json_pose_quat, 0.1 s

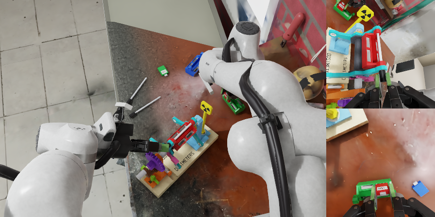R 667 -345 65, 0 3 -100, 96 27 1, 28. L 447 -52 223, -10 -89 -44, -51 -33 80, 13. Camera 2 62 1208, 50 -13 -86, -25 -97 0
{"right": {"position": [0.667, -0.345, 0.065], "rotation": [0.008, -0.604, -0.797, -0.012], "gripper": 0.028}, "left": {"position": [0.447, -0.052, 0.223], "rotation": [0.522, 0.810, -0.248, 0.099], "gripper": 0.013}}

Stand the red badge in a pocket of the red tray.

{"right": {"position": [0.666, -0.345, 0.075], "rotation": [0.008, -0.604, -0.797, -0.008], "gripper": 0.000}, "left": {"position": [0.447, -0.053, 0.223], "gripper": 0.000}}
